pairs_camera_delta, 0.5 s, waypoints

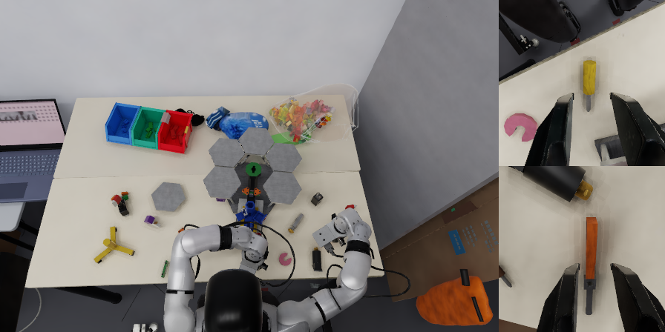R 272 234 1053, -8 49 87, -46 -79 40, 25. L 12 316 1008, -3 58 82, -92 -34 20, 28. Camera 1102, 1 -47 -88

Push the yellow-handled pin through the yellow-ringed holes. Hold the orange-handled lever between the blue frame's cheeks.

R: position x=-4 y=+25 z=+43 rotation rx=-0.8 ry=+0.8 rz=-0.4 grip=-1 | L: position x=-2 y=+28 z=+41 rotation rx=+0.1 ry=-0.1 rz=-0.1 grip=-1
